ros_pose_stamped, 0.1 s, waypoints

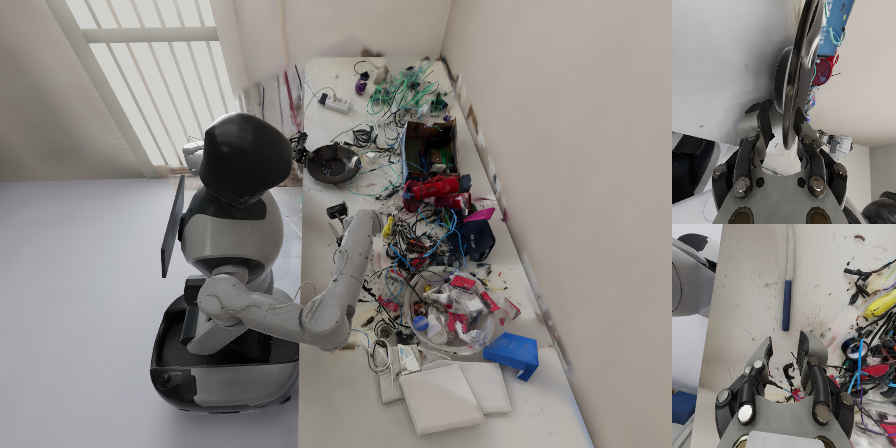R 343 43 105, -15 38 -91, 93 37 1, 34. L 225 541 33, 88 -32 -34, 32 -12 94, 26. Camera 270 -693 1184, 3 61 -80, 100 -4 0
right_pose: {position: {x: 0.3432, y: 0.0428, z: 0.1051}, orientation: {x: -0.546, y: -0.811, z: -0.120, w: 0.172}}
right_gripper: {position: 0.0337}
left_pose: {position: {x: 0.2255, y: 0.5409, z: 0.0335}, orientation: {x: 0.671, y: 0.470, z: 0.330, w: 0.470}}
left_gripper: {position: 0.0260}

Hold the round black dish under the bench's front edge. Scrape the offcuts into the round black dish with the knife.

right_pose: {position: {x: 0.3434, y: 0.0429, z: 0.1048}, orientation: {x: -0.546, y: -0.811, z: -0.117, w: 0.173}}
right_gripper: {position: 0.0344}
left_pose: {position: {x: 0.2253, y: 0.5399, z: 0.0353}, orientation: {x: 0.673, y: 0.469, z: 0.328, w: 0.469}}
left_gripper: {position: 0.0272}
